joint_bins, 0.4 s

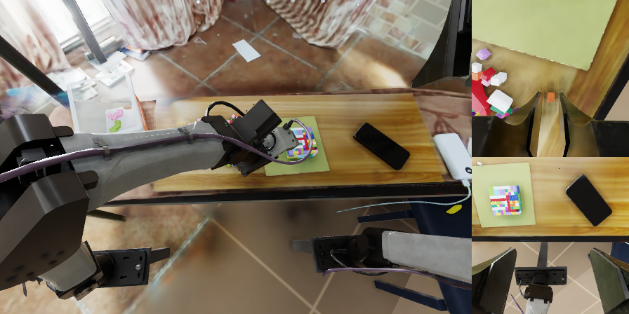R joints -12 85 111 -88 -5 -10, 273 -359 317, 49 -1 -87, -2 -100 0, 87. L joints -55 117 77 -23 9 15, 244 -69 20, 15 -47 -87, -95 -30 0, 20. Camera 55 2 557, 37 -4 -93, -6 -100 3

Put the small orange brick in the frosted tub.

128 128 128 128 128 128 255 128 127 127 129 127 126 0
